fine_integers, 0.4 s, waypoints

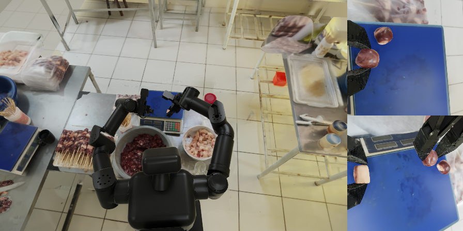R 601 -43 141, 19 41 -89, 91 -41 1, 31. L 624 103 141, 44 -11 -89, -24 -97 -1, 31. Camera -180 -44 1427, 51 -2 -86, -6 -100 -1
60130,-4268,14067,-23826,-15392,-5726,3087,62387,10271,14100,29822,-3686,7200,3086

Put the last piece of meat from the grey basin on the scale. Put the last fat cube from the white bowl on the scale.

60141,-4266,13569,-23839,-15386,-5737,4210,62241,10321,13288,29814,-3732,7135,4207
